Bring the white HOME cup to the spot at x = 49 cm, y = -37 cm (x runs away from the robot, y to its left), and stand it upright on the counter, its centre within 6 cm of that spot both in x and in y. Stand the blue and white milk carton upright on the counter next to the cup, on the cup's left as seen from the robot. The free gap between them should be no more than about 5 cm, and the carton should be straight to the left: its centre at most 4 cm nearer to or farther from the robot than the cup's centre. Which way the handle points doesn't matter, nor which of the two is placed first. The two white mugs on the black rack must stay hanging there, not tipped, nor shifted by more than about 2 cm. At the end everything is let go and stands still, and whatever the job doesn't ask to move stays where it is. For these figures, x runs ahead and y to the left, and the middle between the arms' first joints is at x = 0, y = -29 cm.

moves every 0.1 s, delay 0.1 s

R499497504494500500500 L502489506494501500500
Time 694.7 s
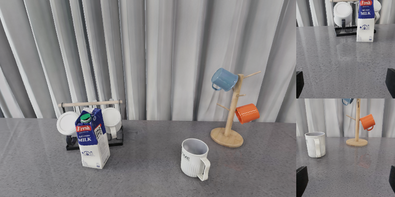C523 R572573271502498600600500498100 L425584272506513599600500494100

R498494508489499499500 L504479511489502500500
R497486513486498499500 L506466519488503500500
R496471516488498499500 L507456524490503500500
R495464518489497499500 L508455527491503500500
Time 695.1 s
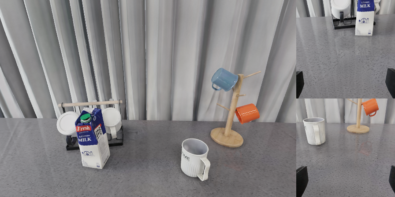C523 R571576275501513599600499499100 L426581275508526596600500492100

R496470514494498499500 L506466519494502499500
R495470517494498498500 L506470522495502499500
R494469523492497498500 L507470526495502499500
R493464528490496498500 L509465533495502500500
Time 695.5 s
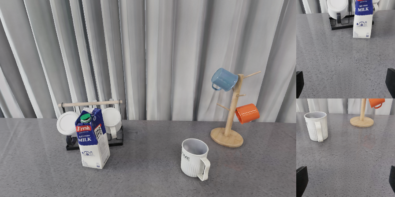C523 R570571280499527596600498502100 L427572282509536593600499491100

R495469521494497498500 L508471524498502499500
R492471524494497499500 L509473526498502499500
R490472530493496499500 L509474530497501499500
R489469537491496499500 L511470536496501499500
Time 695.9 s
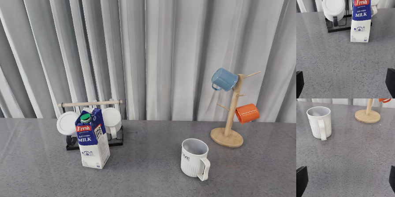C523 R567566288495539592600496507100 L430566291511543590599499489100

R492472527496497499500 L508474526
R490475528496496499500 L509477526499501499500
R488477532495495499500 L510478531498501500500
R485475539493494499500 L512474537499501500500
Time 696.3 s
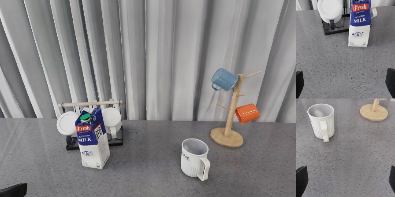C523 R564563300492552585599495512100 L433562303512550586599498488100

R489477528497496499500 L509478526
R488481527497496499500 L510480526500501499500
R486480530497495500500 L512479530500501499500
R483480536495494500500 L514478537500501500500
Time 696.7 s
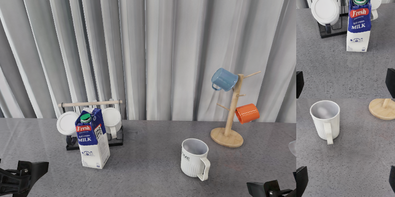C523 R560564310490560579598495517100 L436562313512555583599498487100

R487480525498495500500 L511479525
R486482524498495500500 L511481524502500499500
R484483527498495500500 L513481528501500499500
R480484533497494500500 L515481534501500499500
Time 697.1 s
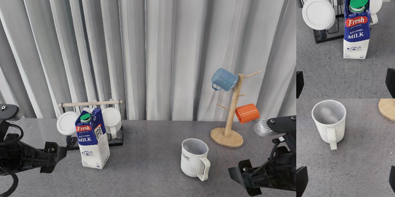C523 R556566321487568572597495522100 L440563324512559580599498487100

R485481522499495501500 L511479522
R484483521499495501500 L511480522503500500500
R483484522499494501500 L513480524503500500500
R481484524499494501500 L514480527503500500500
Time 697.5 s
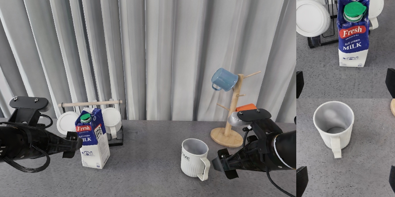C523 R550571331484574565596497528100 L444566335512563577599498487100

R484482518500494501500 L511478521503500499500
R486480513501495501500 L509476515504500499500
R488477509502496501500 L508474511505500499500
R488475507503496502500 L508473508506500499500
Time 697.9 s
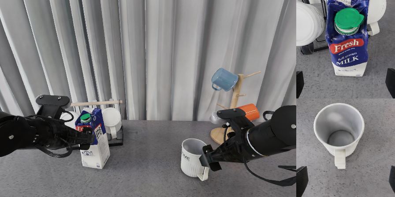C523 R546577340481578559594498533100 L448570344511566575599499486100

R490473504504497502500 L506471505506499499500
R491470502504497502500 L505469503506499499500
R492469501504497502500 L504467502507499498500
R493468500505497502500 L503466501507500498500
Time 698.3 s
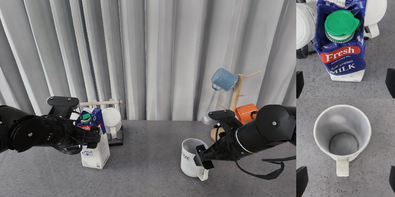C523 R543580343480580556594498535100 L450573348510567573599499487100

R493468500505497502500 L503465500507500499500
R493467500505498502500 L503464501507500499500
R493465498505498503500 L503463498507500499500
R495464496505498503500 L501463496507500499500
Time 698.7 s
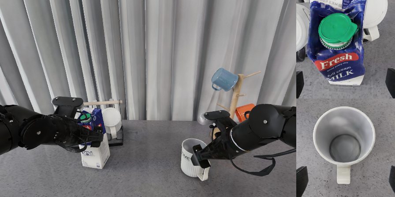C523 R542582345480581554593499537100 L451574351510568573599499487100

R496462494506499503500 L500462494507500498500
R497462494506499502500 L499461493508500498500
R497461494506499502500 L499460493508500499500
R498462494506499502500 L499461493507500498500
